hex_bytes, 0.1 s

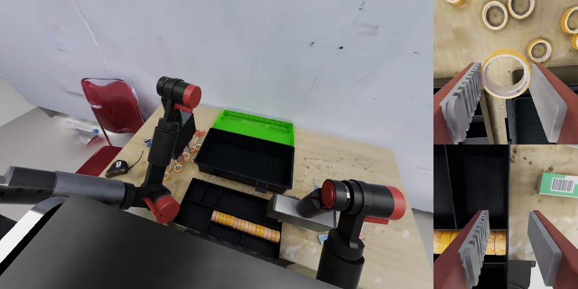R 206 577 158, 5 99 13, 95 0 -31, 29. L -129 544 386, 0 100 1, 39 -1 92, 33. Base. Head 18 52. Camera 660, -1 78 62, 100 1 0

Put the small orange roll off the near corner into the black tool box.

80080080080080080097F7F980F80880E80680CFFF800800800800800
